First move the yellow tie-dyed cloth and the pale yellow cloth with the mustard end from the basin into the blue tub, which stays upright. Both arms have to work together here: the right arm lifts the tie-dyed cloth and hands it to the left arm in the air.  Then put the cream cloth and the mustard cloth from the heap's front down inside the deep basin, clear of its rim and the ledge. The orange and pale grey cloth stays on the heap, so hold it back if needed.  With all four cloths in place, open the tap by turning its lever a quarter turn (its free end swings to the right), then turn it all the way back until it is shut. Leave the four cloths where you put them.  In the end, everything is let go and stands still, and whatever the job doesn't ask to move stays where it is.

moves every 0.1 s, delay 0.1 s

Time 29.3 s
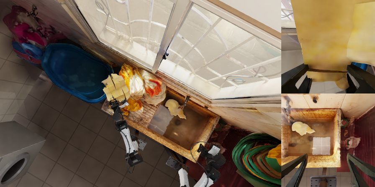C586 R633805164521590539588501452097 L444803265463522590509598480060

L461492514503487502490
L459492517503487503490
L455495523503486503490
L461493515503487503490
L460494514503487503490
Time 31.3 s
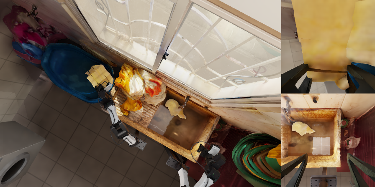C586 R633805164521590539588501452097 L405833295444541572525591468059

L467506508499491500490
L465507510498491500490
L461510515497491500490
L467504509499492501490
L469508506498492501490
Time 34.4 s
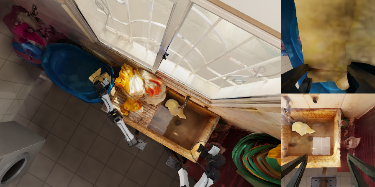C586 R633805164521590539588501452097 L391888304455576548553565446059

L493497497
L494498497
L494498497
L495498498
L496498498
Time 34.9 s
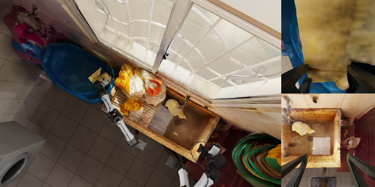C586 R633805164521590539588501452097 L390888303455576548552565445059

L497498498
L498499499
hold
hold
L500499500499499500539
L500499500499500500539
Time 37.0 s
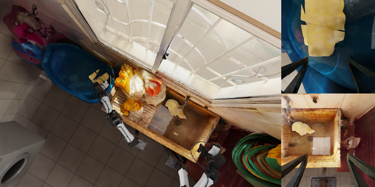C586 R633805164521590539588501452097 L393880294455579541555561443098

L504421512507502503500
L508420507506503502500
L509409507507504504500
L505413514511504506500
L503428517511504506500
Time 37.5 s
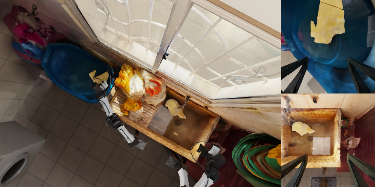C586 R633805164521590539588501452097 L395863291456581539556559442098

L515436504510507505500
L528437490510510505500
L539427478511513506500
L530433488510511506500
L533438485510513506500
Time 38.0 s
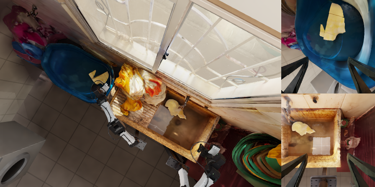C586 R633805164521590539588501452097 L401846285455575548551566444098

L539449479509514506500
L548449468508516505500
L546441472510516506500
L543439475511516507500
L533453485509513506500
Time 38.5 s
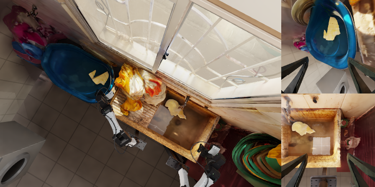C586 R633805164521590539588501452097 L415830272459569559541572444098

L524467492507511505500
L515479500505508503500
L512485502503506502500
L509483503504505503500
L508483503504505503500
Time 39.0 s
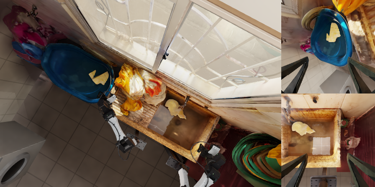C586 R633805164521590539588501452097 L421824268462566565535575445098

L508483503504505503500
L507481504504504503500
L506483503503503502500
L505489503502502502500
L504495503
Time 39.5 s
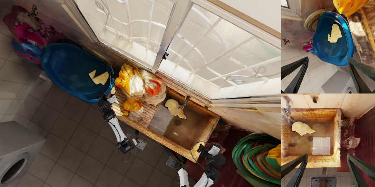C586 R633805164521590539588501452097 L422821268462564567533577445098

L502497502
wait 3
L503499499500501500500
L505499497
L518500490498504499500
L529504483496507498500
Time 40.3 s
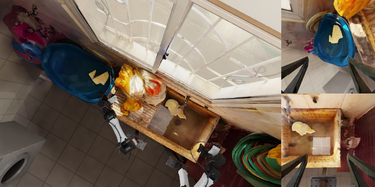C586 R633805164521590539588501452097 L423819268463562569530578446098

L537507479495509498500
L539507478494510498500
L540509477494510497500
L540509477494510497500
L540510477494509497500
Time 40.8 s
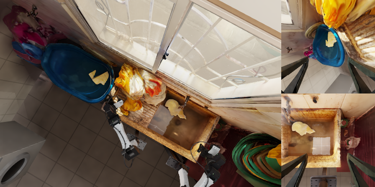C586 R633805164521590539588501452097 L438818260472566569525575439098

L540510478493509498500
L527510484495507498500
L526510484495507498500
L530512480493507497500
L538512477492509497500
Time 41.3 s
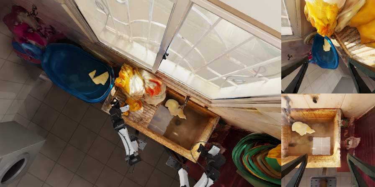C586 R633805164521590539588501452097 L452818252481570569519571432098

L527509484495506498500
L526509484495506498500
L530513480493507498500
L536513477493508498500
L525510484495506498500
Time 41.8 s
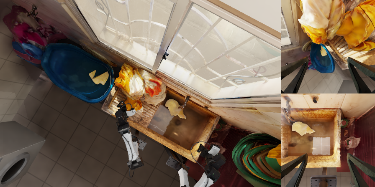C586 R633805164521590539588501452097 L466819245490574566512567427098

L524510483494505498500
L529513480492506498500
L536513477492507498500
L523510483494503498500
L521512484493502499500
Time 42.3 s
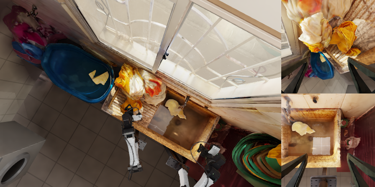C586 R633805164521590539588501452097 L480818238501577564503564423098

L525515482492503500500
L532516479491504500500
L520513485493501500500
L519514487493500501500
L524518487492501502500
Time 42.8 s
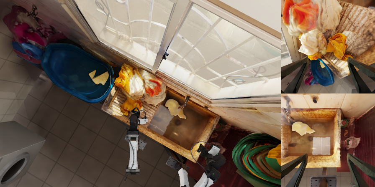C586 R633805164521590539588501452097 L494820232508580560495560420098

L531519484492503502500
L519516488493500502500
L518516489493499503500
L523518488493500503500
L530520487492502504500
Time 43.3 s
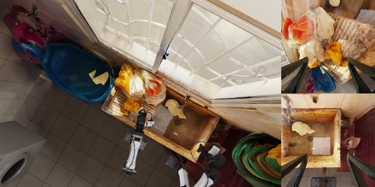C586 R633805164521590539588501452097 L507822228514582555485557419098

L518520491492499504500
L517520491493499505500
L522518490493500505500
L530519489493502505500
L519516493494499504500
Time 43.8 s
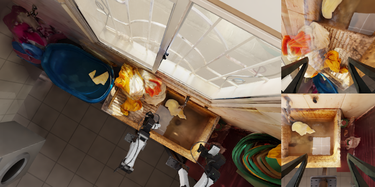C586 R633805164521590539588501452097 L521827223518586548475551418098

L520512495496499504500
L526510496496501504500
L535511495496503504500
L525504500
L527502501499500501500
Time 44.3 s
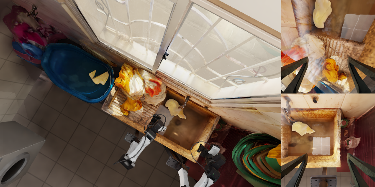C586 R633805164521590539588501452097 L534833217518590539465543417098

L531503500499502502500
L539506498498504502500
L528505500
L529504500499501502500
L534505499498503502500
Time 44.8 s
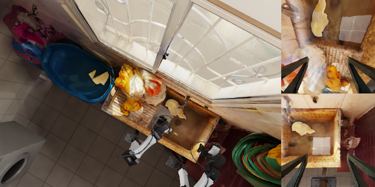C586 R633805164521590539588501452097 L546835214520592534458539418098

L541508497497505502500
L529507499498502502500
L530508499499502503500
L535510499499503503500
L541515497499505505500
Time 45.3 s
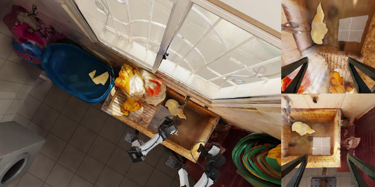C586 R633805164521590539588501452097 L559838211520594529449535421098

L528512499500503504500
L528514501502503505500
L532516502503503506500
L538522501503505508500
L526518503503503507500
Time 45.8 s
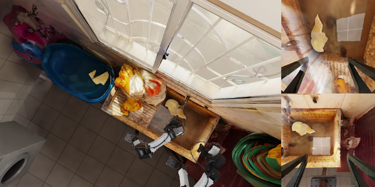C586 R633805164521590539588501452097 L573843207518595525440531426098

L525518504504503508500
L529520504505504509500
L535526502505506511500
L522523502505505510500
L523522503505505510500
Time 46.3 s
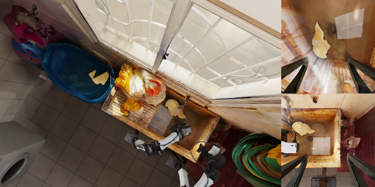C586 R633805164521590539588501452097 L586851206512596526432527432098

L525521504506505510500
L530524503506506509500
L521524502505505509500
L517520504504504509500
L514517506504503508500
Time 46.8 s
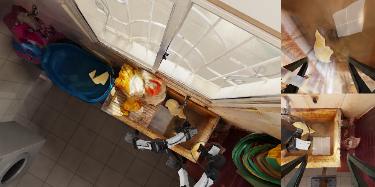C586 R633805164521590539588501452097 L597857204506596528425523438098

L514516506504503506500
L510516504504503506500
L507515504504502506500
L506515504504502506500
L505514505503501506500
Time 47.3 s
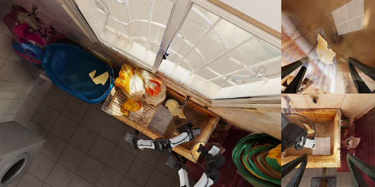C586 R633805164521590539588501452097 L602860204503595530421521442098

L504515505503501506500
L505515505503502505500
L503514504503502505500
L500513504503501505500
L499512505503500505500
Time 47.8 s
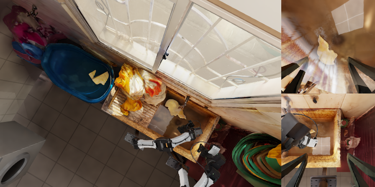C586 R633805164521590539588501452097 L605861204502595530420520444098

L498511505503500504500
L498511505503500504500
L497512505502500504500
L499510504502500503500
L499506503
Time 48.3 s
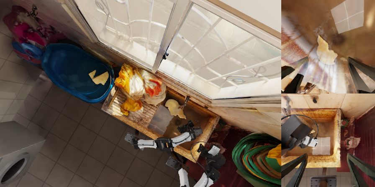C586 R633805164521590539588501452097 L605863204500595532419519444098

L500501502
L501498501
hold
hold
hold
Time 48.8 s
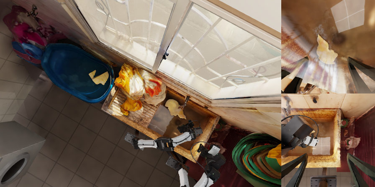C586 R633805164521590539588501452097 L605864205499594533419519444098

hold
L500504501
L501507502
L504521508
L506533513
L505527511
L503528513
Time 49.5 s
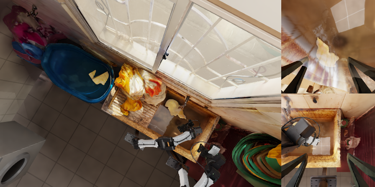C586 R633805164521590539588501452097 L606871205498594533418517445098

L507528519
L508530521
L504536522
L504535521
L504527518
